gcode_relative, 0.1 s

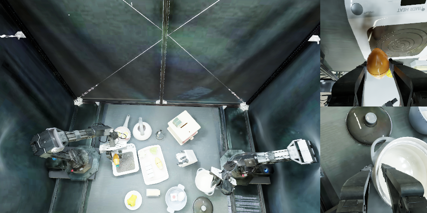R -119 -305 68, -54 40 -74, 43 89 17, 13. L 14 258 78, -53 -10 -84, 19 -98 -1, 33. Camera -196 14 1241, 44 0 -90, 2 -100 2

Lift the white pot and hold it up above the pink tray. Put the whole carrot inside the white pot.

T1 G91 G1 X-1.4 Y2.3 Z9.9 A-0.5 B-0.2 C-2.4 S0.0
T2 G91 G1 X0.0 Y0.2 Z9.7 A0.2 B0.0 C0.9 S26.8
